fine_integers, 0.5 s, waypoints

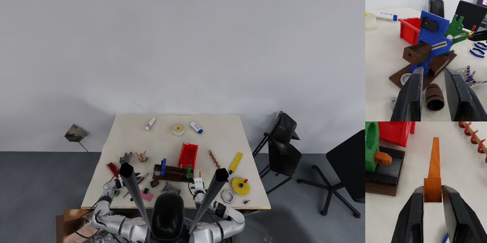R 288 -148 86, 83 -8 -56, 5 -97 22, 16. L 280 230 157, 51 -85 -14, -83 -53 19, 22. Camera -49 -47 1061, 65 3 -76, 6 -100 1
28753,-14758,8574,26220,2184,13814,1552,27972,22999,15719,17641,-7804,13772,2160

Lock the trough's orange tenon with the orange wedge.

32330,-12912,15995,24624,4594,16547,0,31963,18578,19156,15225,-5889,13829,2142
